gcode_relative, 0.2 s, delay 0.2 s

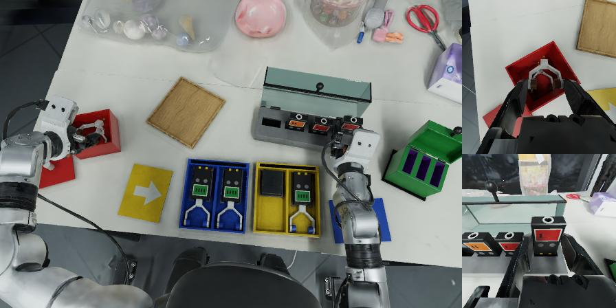R 419 -198 81, 98 -3 -22, -3 -100 -1, 40. L 319 379 70, 59 -8 -80, -16 -99 -2, 53. Camera 94 17 692, 34 5 -94, 15 -99 0

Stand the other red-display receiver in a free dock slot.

T1 G91 G1 X-0.2 Y0.0 Z-5.8 A0.0 B0.0 C0.0 S29.3
T2 G91 G1 X-0.4 Y0.7 Z-0.1 A0.0 B0.0 C0.0 S42.6
